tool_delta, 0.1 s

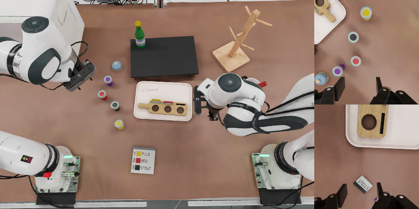R 240 939 325, 4 99 12, -4 -12 99, 58. L -323 776 393, -1 100 1, -71 0 -71, 58. Camera 1037, -1 94 35, 100 2 0

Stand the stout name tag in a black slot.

R478492529502489452501 L500500500500500500499
